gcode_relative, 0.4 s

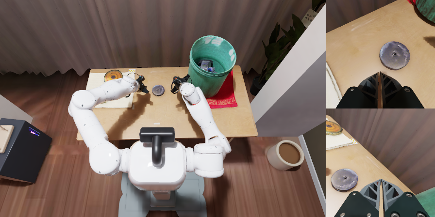R 592 -90 198, 80 34 -49, 56 -72 41, 0. L 587 110 100, 49 -34 -80, -58 -81 -1, 0. Camera -191 -34 1238, 47 1 -88, 0 -100 -2

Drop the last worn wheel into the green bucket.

T1 G91 G1 X11.9 Y17.9 Z-51.1 A7.3 B5.4 C-2.6 S0.0
T2 G91 G1 X17.8 Y-6.8 Z-14.6 A-1.0 B-1.1 C2.6 S0.0
